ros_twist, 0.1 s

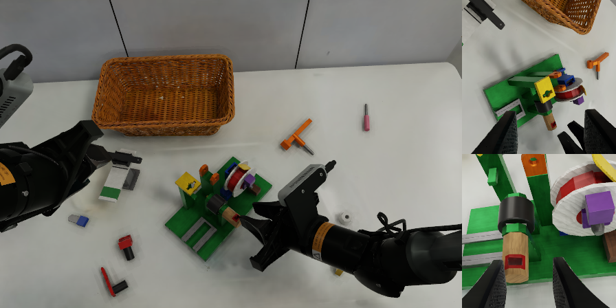R 231 -43 95, 55 67 -50, 69 -70 -17, 29. L 236 173 288, 57 -32 -75, 33 -75 57, 40. Camera -1 15 684, 52 -4 -85, -9 -100 0

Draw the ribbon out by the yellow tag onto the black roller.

right_twist: {linear: {x: 0.019, y: -0.054, z: 0.018}, angular: {x: -0.43, y: -0.11, z: 0.05}}
right_gripper: {position: 0.028}
left_twist: {linear: {x: -0.051, y: 0.077, z: 0.036}, angular: {x: -0.09, y: -0.13, z: 0.05}}
left_gripper: {position: 0.040}
